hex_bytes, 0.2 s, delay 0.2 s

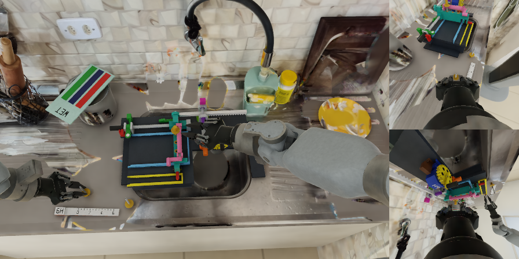R -23 779 426, -76 51 40, -46 0 -89, 27. L -342 911 284, 46 86 20, 38 1 -93, 22. Camera 952, 0 88 48, 100 0 0

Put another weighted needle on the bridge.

800800800800800800B978027FF7FC7FD7FE7FAFFF
